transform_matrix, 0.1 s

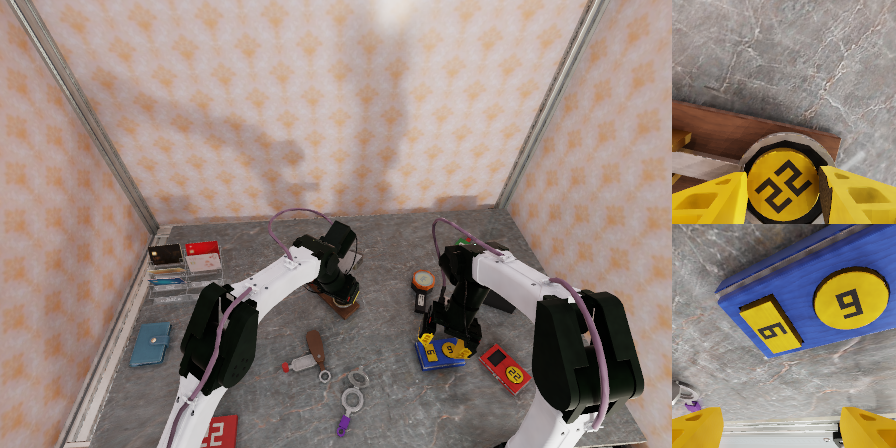R 250 -234 84, -29 26 -92, -41 -90 -12, 59. L 421 -30 54, 18 -28 -94, -57 -81 13, 35. Camera -49 8 800, 69 -3 -72, -6 -100 -1
right matrix: 0.864 -0.409 -0.293 0.250 -0.341 -0.905 0.256 -0.234 -0.370 -0.121 -0.921 0.084; gripper: 0.059
left matrix: 0.799 -0.574 0.180 0.421 -0.519 -0.809 -0.276 -0.030 0.304 0.128 -0.944 0.054; gripper: 0.035

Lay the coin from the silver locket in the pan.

right matrix: 0.865 -0.408 -0.293 0.250 -0.340 -0.905 0.256 -0.234 -0.370 -0.122 -0.921 0.084; gripper: 0.058
left matrix: 0.800 -0.573 0.178 0.418 -0.521 -0.810 -0.269 -0.028 0.298 0.122 -0.947 0.053; gripper: 0.030
